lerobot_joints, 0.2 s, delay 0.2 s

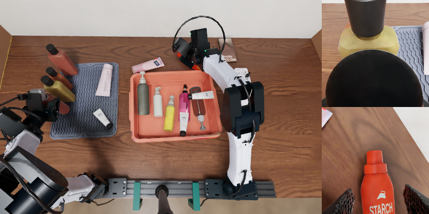R joints 15 134 108 -22 -4 -44, 594 -98 106, 63 20 -75, 70 -56 44, 50. L joints 48 90 42 7 45 31, 331 465 138, 88 -4 -47, -4 -100 1, 50. Camera 53 30 802, 36 -1 -93, 1 -100 2
{"right_j1.pos": 14.7, "right_j2.pos": 134.1, "right_j3.pos": 108.2, "right_j4.pos": -21.6, "right_j5.pos": -3.7, "right_j6.pos": -43.9, "right_grip.pos": 54, "left_j1.pos": 48.4, "left_j2.pos": 90.4, "left_j3.pos": 42.2, "left_j4.pos": 6.7, "left_j5.pos": 44.6, "left_j6.pos": 31.0, "left_grip.pos": 53}

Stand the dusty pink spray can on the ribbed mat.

{"right_j1.pos": 13.9, "right_j2.pos": 135.4, "right_j3.pos": 109.9, "right_j4.pos": -22.6, "right_j5.pos": -5.7, "right_j6.pos": -45.8, "right_grip.pos": 53, "left_j1.pos": 48.9, "left_j2.pos": 95.0, "left_j3.pos": 39.7, "left_j4.pos": 13.0, "left_j5.pos": 42.4, "left_j6.pos": 31.3, "left_grip.pos": 8}
